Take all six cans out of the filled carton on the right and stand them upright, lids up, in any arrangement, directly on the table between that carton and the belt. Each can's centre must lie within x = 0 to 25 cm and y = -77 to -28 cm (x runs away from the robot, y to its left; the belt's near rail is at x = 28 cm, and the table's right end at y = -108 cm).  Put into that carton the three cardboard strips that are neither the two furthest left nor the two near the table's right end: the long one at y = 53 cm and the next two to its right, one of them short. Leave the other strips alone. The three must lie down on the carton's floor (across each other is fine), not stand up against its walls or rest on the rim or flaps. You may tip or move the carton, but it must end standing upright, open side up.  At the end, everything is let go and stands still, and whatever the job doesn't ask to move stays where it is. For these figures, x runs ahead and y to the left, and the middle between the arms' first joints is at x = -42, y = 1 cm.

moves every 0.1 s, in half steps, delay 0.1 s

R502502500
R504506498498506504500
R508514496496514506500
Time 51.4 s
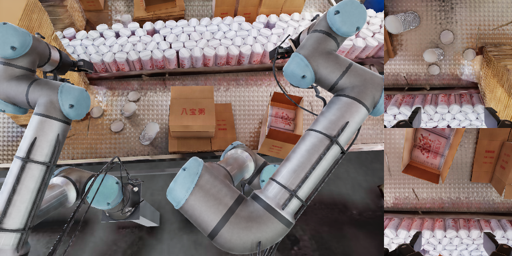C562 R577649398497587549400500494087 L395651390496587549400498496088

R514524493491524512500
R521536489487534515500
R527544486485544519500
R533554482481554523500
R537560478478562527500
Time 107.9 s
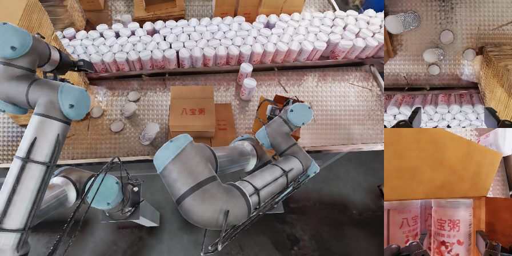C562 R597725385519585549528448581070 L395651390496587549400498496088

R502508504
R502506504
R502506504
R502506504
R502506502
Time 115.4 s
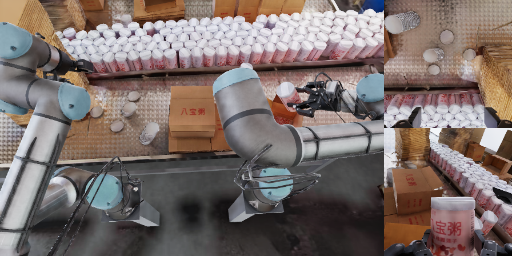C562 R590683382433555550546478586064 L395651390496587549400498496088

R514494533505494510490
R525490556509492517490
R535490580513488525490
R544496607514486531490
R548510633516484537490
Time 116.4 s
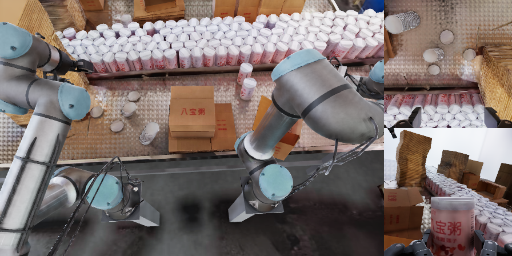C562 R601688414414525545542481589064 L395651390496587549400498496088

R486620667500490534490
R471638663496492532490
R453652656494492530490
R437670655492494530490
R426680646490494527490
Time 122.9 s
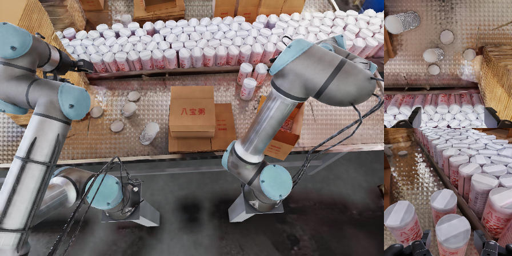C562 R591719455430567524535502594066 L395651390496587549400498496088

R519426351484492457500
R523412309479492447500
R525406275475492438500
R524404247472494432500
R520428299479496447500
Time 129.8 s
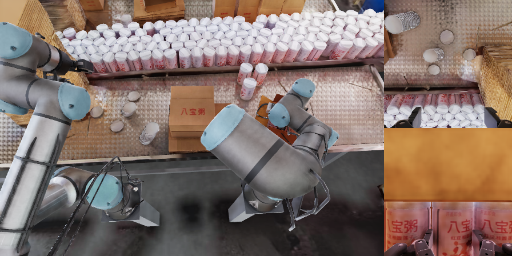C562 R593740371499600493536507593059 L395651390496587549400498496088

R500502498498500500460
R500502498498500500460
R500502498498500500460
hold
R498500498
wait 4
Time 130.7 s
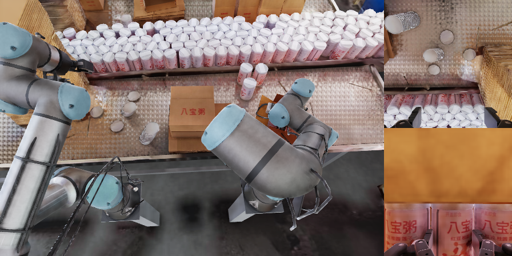C562 R593740370499600492536507593059 L395651390496587549400498496088

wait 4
R500498498
R500496498
R502494498
R502490500
R502488500
R504488502
R502488502
R502486502
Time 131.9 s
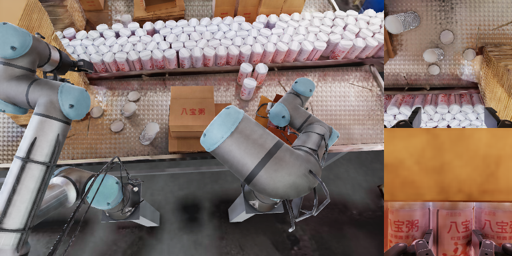C562 R593739370499600492536508593059 L395651390496587549400498496088

R502486502
R502484502
R502486502
R502490502
R502492502
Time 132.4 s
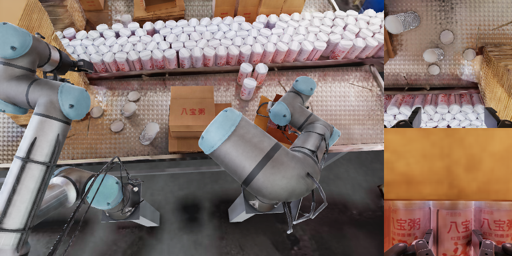C562 R593738370499600492536508593059 L395651390496587549400498496088

R502496502
R502496502
R502498500
R502498500
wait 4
R502488502
R502476502
R500466504
R500458504
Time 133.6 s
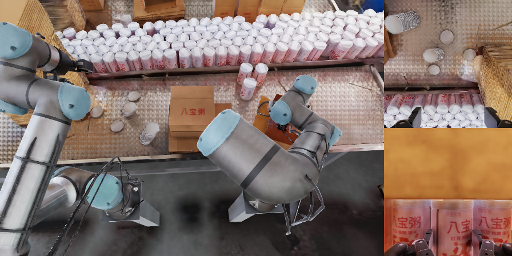C562 R593735371499600492536507593059 L395651390496587549400498496088

R500454504
R498452504
R498452504
R498452504
R498452504
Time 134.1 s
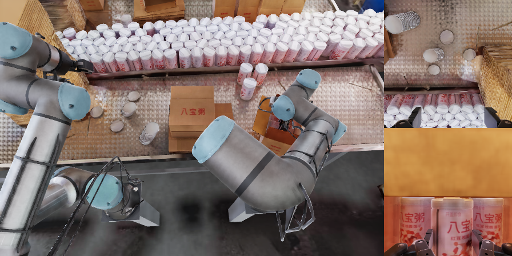C562 R593728371499600492536507593059 L395651390496587549400498496088

R498452504
R498452504
R498452504
R498452504
R498450504
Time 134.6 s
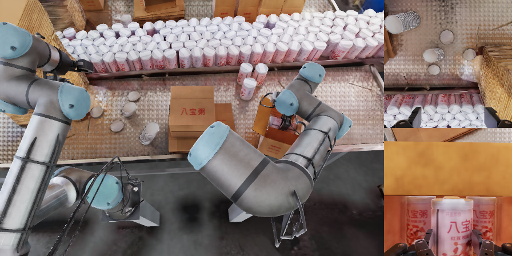C562 R593721372500600492536507593059 L395651390496587549400498496088

R498450504
R498450504
R498452504
R498452504
R498452504
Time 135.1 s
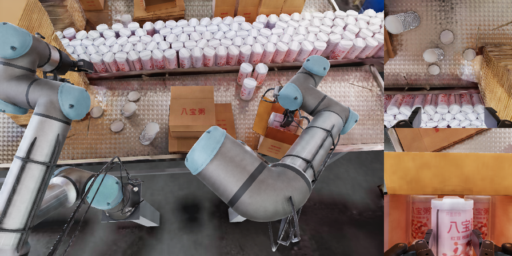C562 R593714372500600492536507593059 L395651390496587549400498496088

R498452504
R498452508502500504490
R497452510504502506490
R497454514507502512490
R497456518509502517490
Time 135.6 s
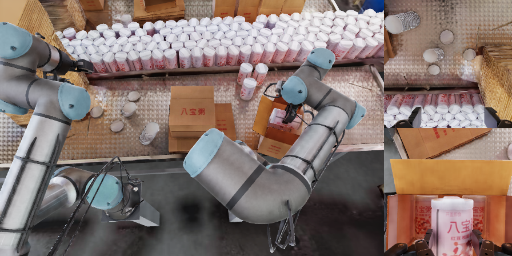C562 R593706373498600493536507593059 L395651390496587549400498496088

R495458522511504521490
R493458526515504525490
R492460528516504529490
R492460530516504531490
R492460532518504533490
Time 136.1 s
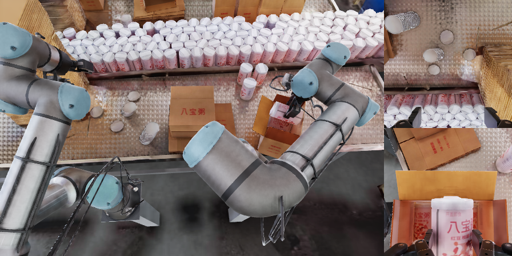C562 R592700377486599500537505593059 L395651390496587549400498496088

R492460532518506533490
R492460534518506533490
R494462534518506533490
R494462534518506533490
R494460534518506533490
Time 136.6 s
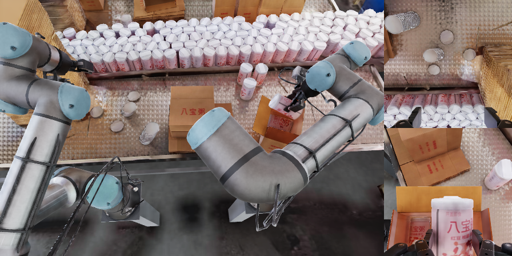C562 R591694381469595509539503592059 L395651390496587549400498496088

R494460534518506535490
R494460534520506535490
R494460534520506535490
R494460534520504533490
R494460534518504533490
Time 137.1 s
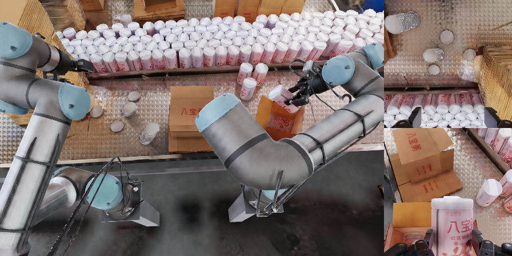C562 R590689386455587518541502591059 L395651390496587549400498496087

R494460534518504533490
R494458534518506533490
R494458534518506533490
R494458534518506535490
R494458534518506535490
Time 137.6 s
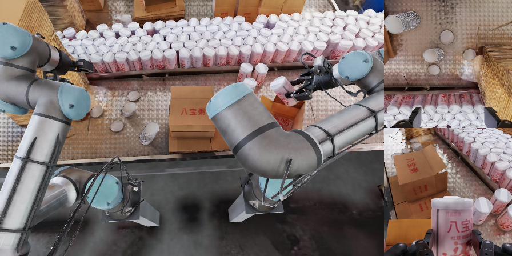C562 R589683390442576528543500590059 L395651390496587549400498496087

R494458532518506535490
R494460532518506533490
R497468526515504525490
R497478518511504517490
R499488512505502510490
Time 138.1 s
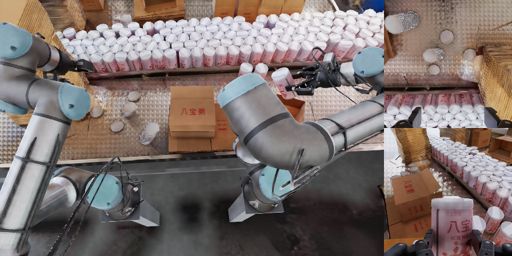C562 R588676395430562536545499589059 L395651390496587549400498496087

R500494506504502506490
R500498504
hold
hold
hold
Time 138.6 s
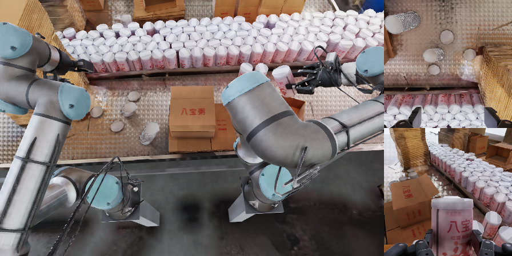C562 R588675396429560538546499589059 L395651390496587549400498496087

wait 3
R500504504500498502490
R505514518504496508490
R512528541509494517490
R520548565516492527490
R525570592524492535490
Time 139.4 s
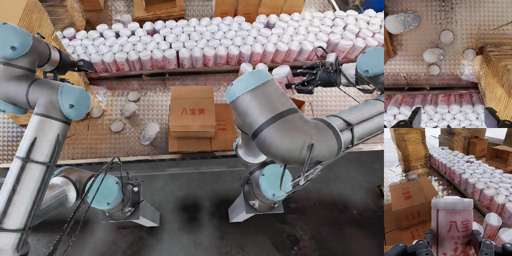C562 R589678399426555538545499589059 L395651390496587549400498496087

R528596614528494544490
R527622630531496550490
R522650639531502552490
R514674641529506552490
R502692636525510552490
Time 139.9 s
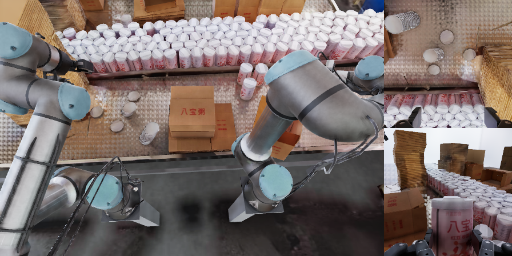C562 R593694417414529542543496590059 L395651390496587549400498496087

R491704624521514547490
R480704609516516541490
R473692589512518535490
R470666568508516527490
R473628547505512518490
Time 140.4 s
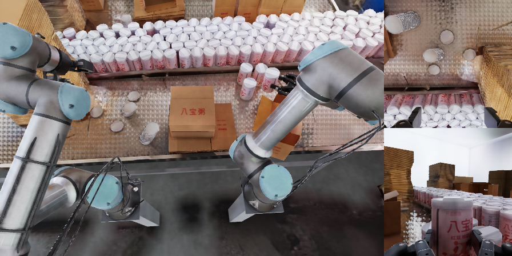C562 R592721433414506550550498587059 L395651390496587549400498496087

R480584529501508512490
R489550517502504506490
R493526510
R498512504
R498504502
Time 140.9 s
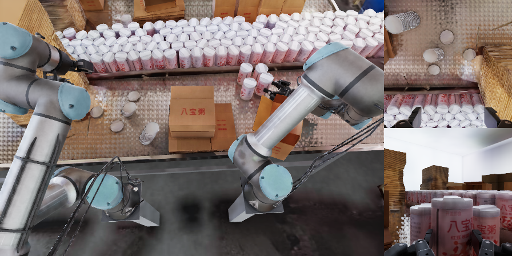C562 R589734438416500554554500584059 L395651390496587549400498496087

hold
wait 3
R500510500
R500520500
R500526500
R500528500
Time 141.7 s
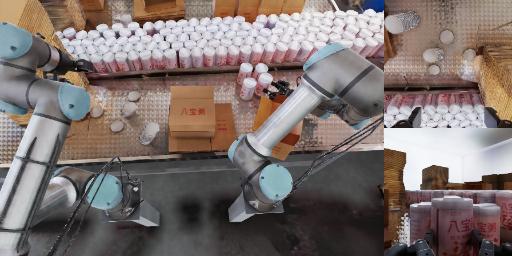C562 R589735438416500554554500584059 L395651390496587549400498496087

R500524500
R502520500
R502514500
R502510500
R500506500500500500517
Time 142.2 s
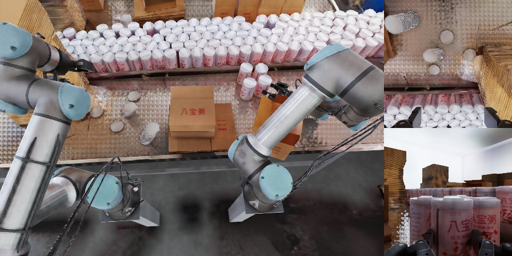C562 R589739438416500554554500584059 L395651390496587549400498496087

R500504500500500500517
R500502500500500500517
R500500500500500500517
R500500500500500500517
hold
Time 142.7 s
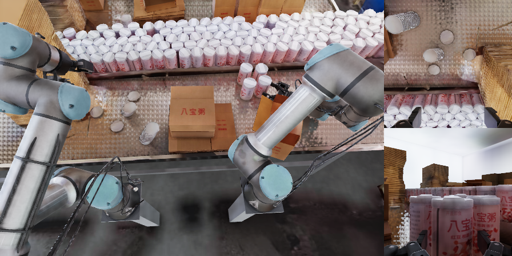C562 R589739438416500554554500584076 L395651390496587549400498496087

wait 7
R504488496
R506478494
R510468493
R513462491498500498500
R513460491494498492500
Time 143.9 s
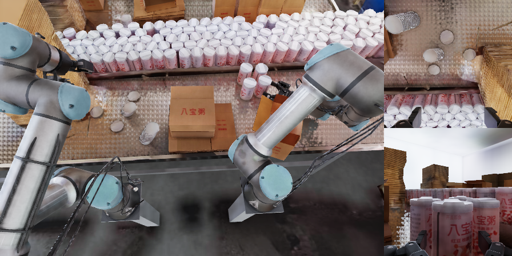C562 R590737437416500554554500584076 L395651390496587549400498496087

R513460491489496485500
R510460493482494473500
R510460493476492465500
R510460493470490456500
R508460492469488452500
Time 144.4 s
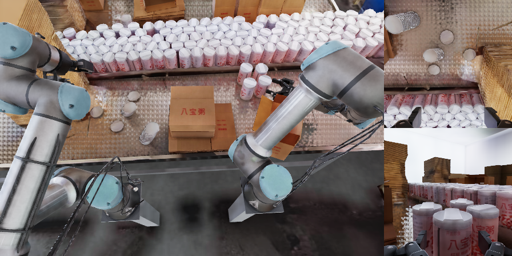C562 R591731436415514550551501586076 L395651390496587549400498496087

R508460494467488450500
R510460495467488450500
R510460495467488450500
R510460495467488450500
R512460495467488448500
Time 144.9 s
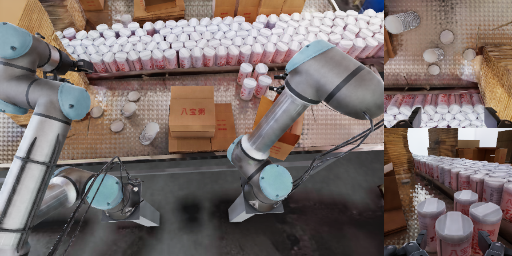C562 R592725435419543539545504589076 L395651390496587549400498496087

R512460495467488448500
R510468497474492460500
R508478496482494473500
R506486498491498483500
R504492500494500492500
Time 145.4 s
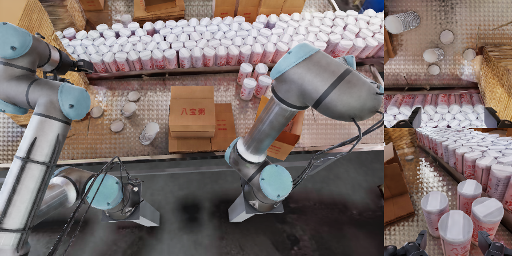C562 R594720434428564528542507591076 L395651390496587549400498496087

R502496500
hold
R500494494498498496500
R499484478493494490500
R499466452485488481500
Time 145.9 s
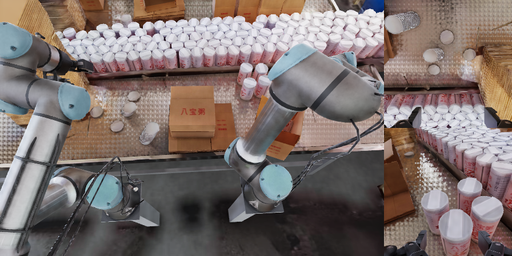C562 R594719434430566527542507591076 L395651390496587549400498496087

R501444418474484468500
R505420384464480456500
R512396354457478443500
R520374329454476433500
R529356311450478427500
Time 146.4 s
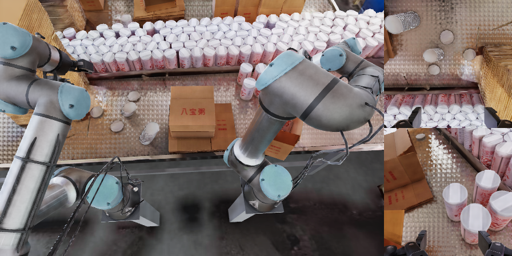C562 R595709418445583508535514593076 L395651390496587549400498496087

R533344302452480425500
R535342304454484425500
R534348318460488432500
R529366341467490440500
R523396381477494455500
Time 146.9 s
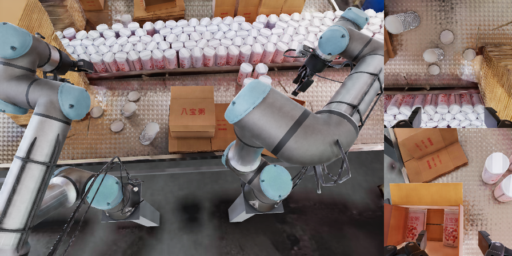C562 R600686390480596483534523591076 L395651390496587549400498496087

R515432421486496471500
R507460454491498483500
R503482476496498492500
R501492488
R500498494
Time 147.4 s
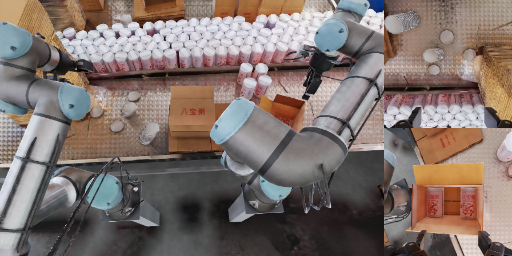C562 R602677381493597477536524590076 L395651390496587549400498496087

hold
hold
R498504500
hold
hold
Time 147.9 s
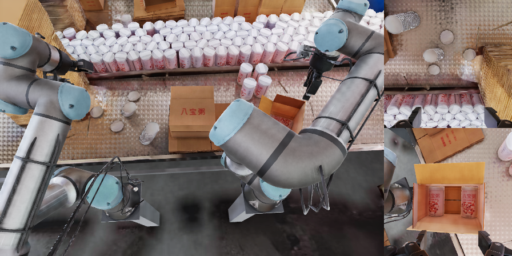C562 R602677380493597477535524590076 L395651390496587549400498496087

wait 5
R504504506500502500500
R514518529502508498500
R531540562506518494500
R550568603510530493500
R564600640515542489500
R574632673519552489500
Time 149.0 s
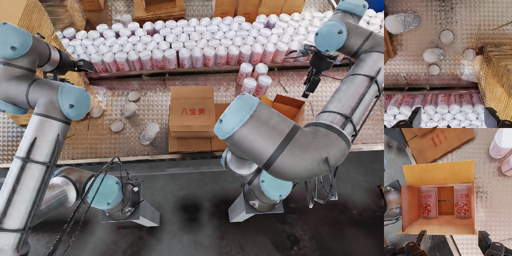C562 R606683389493598480544521587076 L395651390496587549400498496087

R577660695523560487500
R557630656519548491500
R553646663521552491500
R547662667522556493500
R544684679524562495500
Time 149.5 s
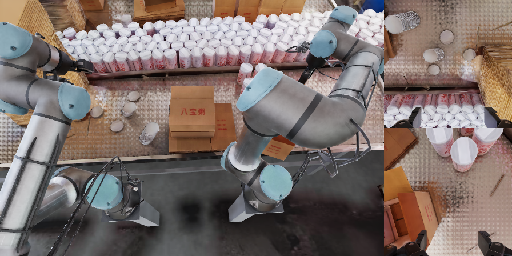C562 R616702412495599491565511575076 L395651390496587549400498496087

R532650640518550497500
R524658638520552499500
R515660629520550501500
R507664627520552503500
R501658616520550503500
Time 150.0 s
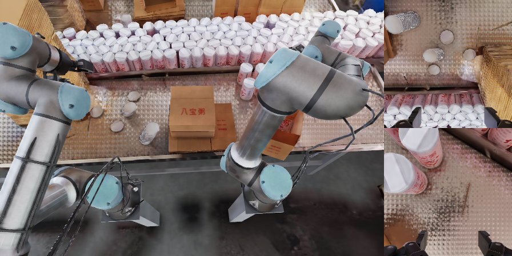C562 R621729437495600504585502552076 L395651390496587549400498496087

R497638596518542503500
R494604570514532503500
R493568544508520502500
R495540524504512502500
R497520512502506500500
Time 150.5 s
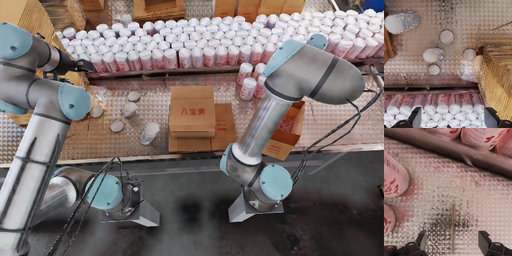C562 R621746449495599512593500536076 L395651390496587549400498496087

R498510506
R500504504
hold
hold
hold
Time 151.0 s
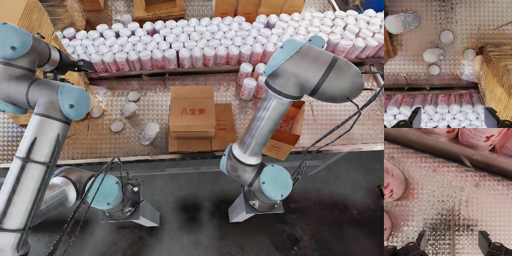C562 R620747449495599513594500534076 L395651390496587549400498496087

hold
hold
R500504502500500500460
R500508504500500500460
R500512504500500500460
R500514506
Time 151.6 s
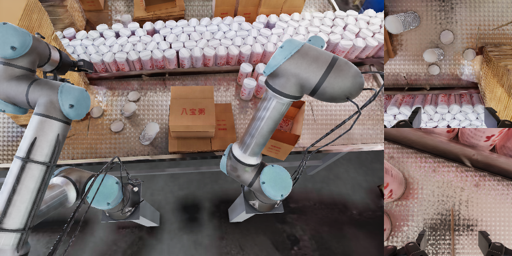C562 R620748450496599513594500534065 L395651390496587549400498496087

R500510506500500500460
R500510506500500500469
R500510506500500500483
R502510506500500500484
R502510506500500500492
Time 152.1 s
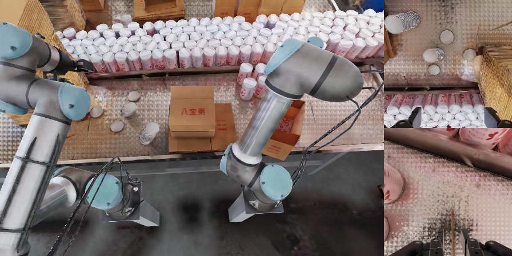C562 R620750450496599513594500534021 L395651390496587549400498496087

R502508506
R502508506
R502506506
R500504504
R500504504
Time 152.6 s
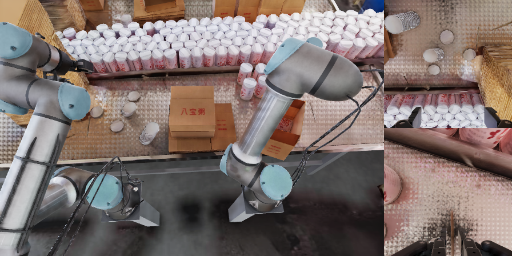C562 R620751451496599512594500534020 L395651390496587549400498496087

R500506502
R502506502
R502508502
R500506500
R500506500
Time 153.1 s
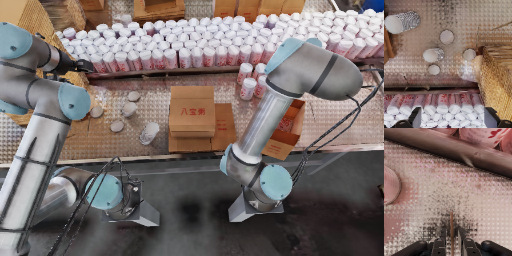C562 R620752451496599513594500534020 L395651390496587549400498496087

R500506500
R500506500
R500506500
R500506500
R500504500
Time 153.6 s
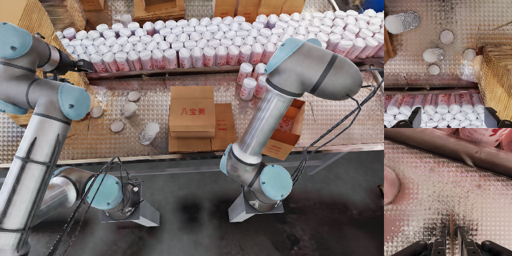C562 R620753451496599513594500534020 L395651390496587549400498496087

hold
hold
hold
hold
R500502500
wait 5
R500502500
hold
hold
hold
R500500500500500500480
R500500500500500500480
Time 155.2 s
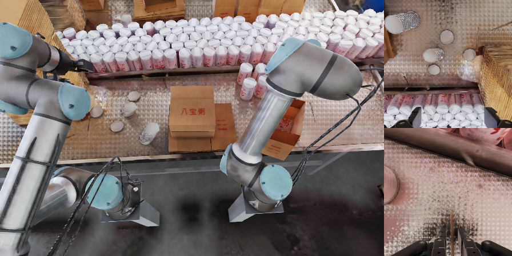C562 R620754451496599513594500534020 L395651390496587549400498496087

R500500500500500500480
hold
R500500500500500500491
hold
hold
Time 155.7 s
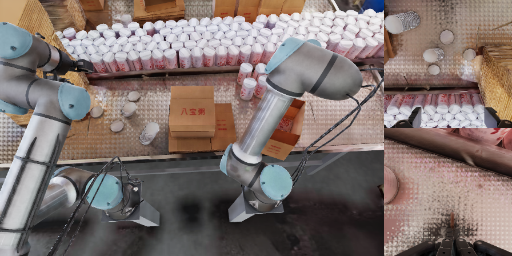C562 R620754451496599513594500534003 L395651390496587549400498496087

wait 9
R500488500
R500476500
R500476500
R502478502
R502484502
R502490502
R502492502
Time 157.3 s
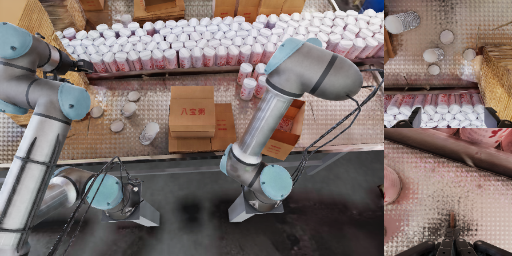C562 R620752451495599512594500534003 L395651390496587549400498496087

R502492502
R502494502
R502496500
hold
hold
